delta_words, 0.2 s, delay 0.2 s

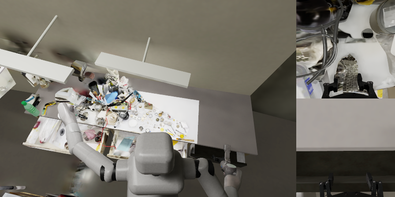R 568 1453 277, 9 84 53, 98 0 -18, 70. L -550 1338 581, 7 98 21, 94 0 -33, 41. Camera 1357, 0 87 50, 100 0 0

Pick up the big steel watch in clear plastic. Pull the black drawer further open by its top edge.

R left 19 down 7 near 105 tipnear 2 cw 1 L right 1 away 1 tipaway 0 close 41
